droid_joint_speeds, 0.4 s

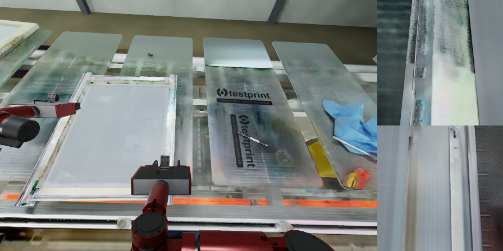R joints 133 -123 2 52 4 -87 -90, 378 11 33, 60 -3 -80, -5 -100 -1, 68. L joints -112 -88 106 -76 3 53 -15, 650 431 35, 71 -3 -70, -5 -100 0, 68. Camera 227 -34 548, 51 -6 -86, -6 -100 4

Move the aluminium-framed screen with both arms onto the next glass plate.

[0.01, 0.02, -0.08, -0.03, 0.06, 0.06, 0.05, 0.53, 0.00, -0.01, 0.00, 0.07, 0.02, -0.06, 0.00, 0.53]
